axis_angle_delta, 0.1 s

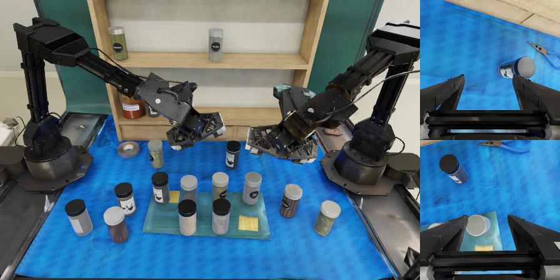R -96 -160 180, 61 -1 -79, -17 -98 -11, 53. L 18 14 137, 60 -23 -76, 11 -92 37, 61. Camera -621 5 603, 81 -1 -59, 0 -100 2

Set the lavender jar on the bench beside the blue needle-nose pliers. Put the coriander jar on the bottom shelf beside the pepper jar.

right position: -2.4 -1.0 -1.4; rotation: -0.13 0.51 -0.85 7.0; gripper: 5.4
left position: -0.4 -1.5 0.0; rotation: 0.18 -0.63 -0.75 12.6; gripper: 6.2
